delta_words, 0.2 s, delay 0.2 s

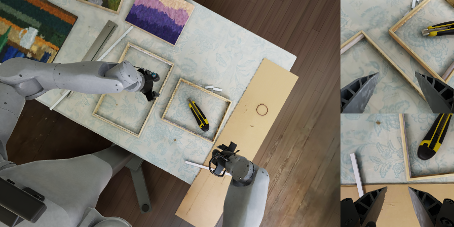R 205 887 -123, -22 96 19, 52 -4 85, 36. L -63 878 159, 40 91 4, 34 -11 -93, 64. Camera 960, 0 100 5, 100 0 0

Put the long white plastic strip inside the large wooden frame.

R right 17 up 1 near 51 tipnear 4 ccw 7 tipright 4 close 1 L left 18 up 2 away 13 ccw 2 tipleft 1 open 1
